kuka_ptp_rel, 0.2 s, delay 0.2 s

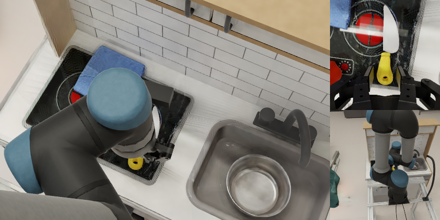R joints -212 -85 158 -166 -87 -40, 305 -18 92, 8 1 -100, 14 -99 0, 36. Camera 82 -179 945, 34 16 -93, 43 -90 0

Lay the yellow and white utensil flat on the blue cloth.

PTP_REL {A1 0.18, A2 1.42, A3 0.03, A4 -1.45, A5 -0.01, A6 0.20}
GRIP(35.6)
